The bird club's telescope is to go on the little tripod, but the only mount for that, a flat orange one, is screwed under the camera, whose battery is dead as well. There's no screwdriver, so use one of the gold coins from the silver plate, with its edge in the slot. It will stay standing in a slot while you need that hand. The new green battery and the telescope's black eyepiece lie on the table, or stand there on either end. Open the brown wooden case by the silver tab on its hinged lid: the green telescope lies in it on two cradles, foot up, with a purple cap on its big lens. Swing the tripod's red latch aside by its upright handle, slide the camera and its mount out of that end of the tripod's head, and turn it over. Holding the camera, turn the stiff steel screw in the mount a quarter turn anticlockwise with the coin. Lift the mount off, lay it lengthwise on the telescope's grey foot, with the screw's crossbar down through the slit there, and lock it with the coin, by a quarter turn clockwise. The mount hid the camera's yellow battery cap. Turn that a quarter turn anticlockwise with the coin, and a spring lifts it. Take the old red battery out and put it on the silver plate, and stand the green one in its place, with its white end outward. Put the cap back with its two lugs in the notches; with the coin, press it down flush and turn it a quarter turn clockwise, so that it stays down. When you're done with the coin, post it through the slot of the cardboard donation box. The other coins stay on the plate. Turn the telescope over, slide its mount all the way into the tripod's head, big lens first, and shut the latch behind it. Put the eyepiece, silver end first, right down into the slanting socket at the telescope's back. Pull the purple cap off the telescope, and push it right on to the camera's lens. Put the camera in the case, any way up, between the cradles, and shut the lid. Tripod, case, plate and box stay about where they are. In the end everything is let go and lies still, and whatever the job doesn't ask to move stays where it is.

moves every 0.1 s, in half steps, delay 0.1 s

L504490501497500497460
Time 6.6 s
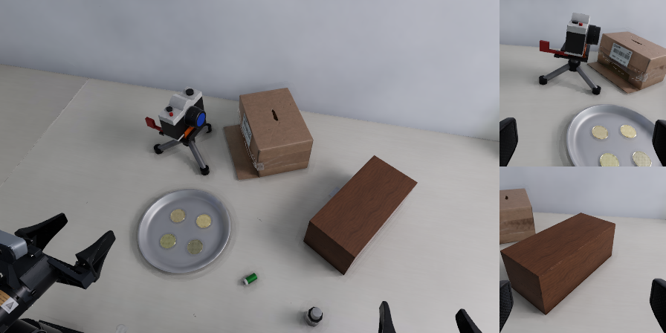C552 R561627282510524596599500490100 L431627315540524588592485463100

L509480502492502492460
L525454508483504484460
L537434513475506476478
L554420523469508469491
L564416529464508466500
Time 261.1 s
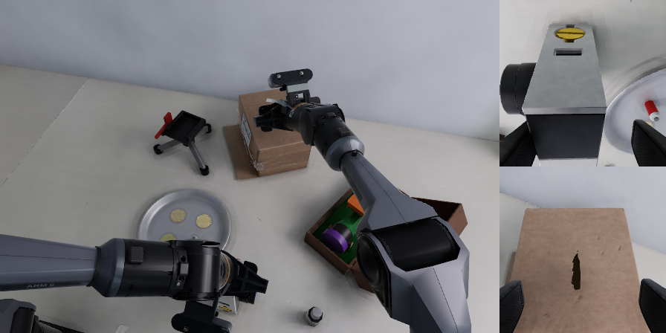C552 R519634390481562576597501524084 L490646302506594534404497528068

R567458441497498497500 L506430482498498486500
R569464440495496495500 L506426482499498482500
R550476456495498495500 L508442483498498484500
R549484452493494496500 L507448488497494482500
R551488443489490497500 L507448494496490478500
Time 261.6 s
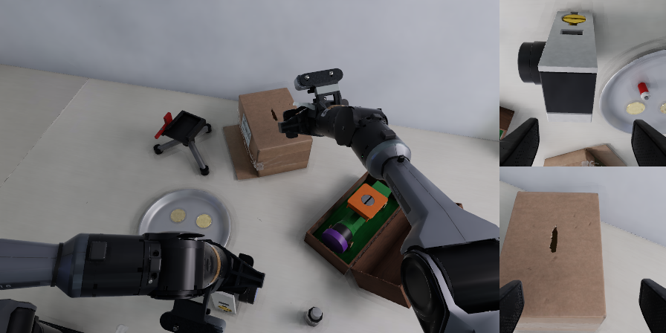C552 R530627379480564574597500526084 L489635302511593536404501527068

R560490432488486495500 L506444498497486474500
R549490450491490496500 L507454496496488476500
R546494448493488498500 L506464500494484477500
R546498440491482498500 L505470503493480475500
R553502428489478497500 L503472505491476473500
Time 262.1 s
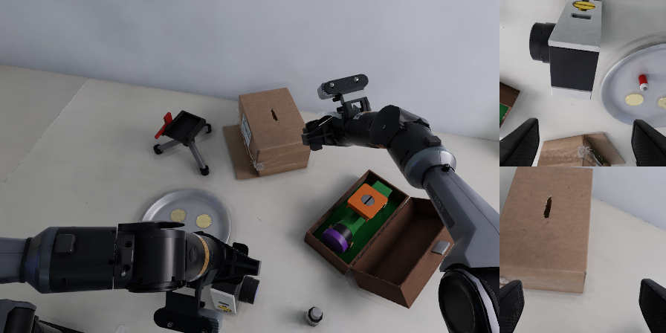C552 R541625367475570567594500535084 L488629303517591537402511518068

R539500446493484498500 L504480499492482477500
R537508447495482497500 L506486500492482477500
R540518442495476497500 L507488502491480475500
R548524431493472498500 L507490504489476474500
R550532431495472497500 L508490506488474472500
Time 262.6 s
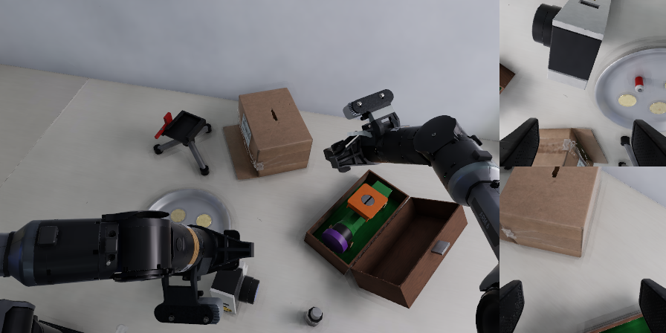C552 R549627357467573560588501547084 L486628305520591537402519506068

R546538434496474499500 L507492504488474472500
R545542436498474499500 L507494504488474472500
R531530454498480501500 L511492501492480477500
R526528458500484500500 L511490501492482479500
R521528461498486501500 L512488499492484479500
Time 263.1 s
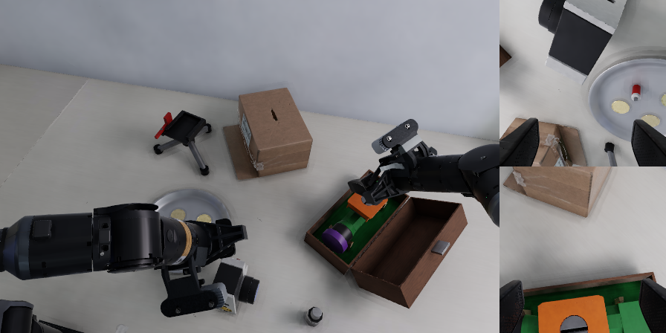C552 R559634346459575553579500561084 L485630308523590537405528489068

R521530461498488501500 L511490501492486479500
R518526466499488502500 L510490499493488481500
R515522471499490502500 L512488499493488481500
R510520477499492502500 L512486497493490483500
R509518479497496503500 L514486496493492483500
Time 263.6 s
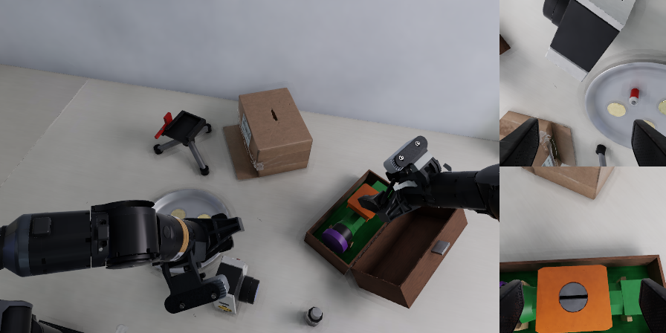C552 R563639340456575550574499567084 L484631309524590537408533481068

R507518480497496505500 L513486494496494485500
R505518480497496505500 L513486494496494485500
R505518480497496505500 L513486494496492485500
R505518480497496505500 L514486496496492485500
R504514482 L514486496496494485500
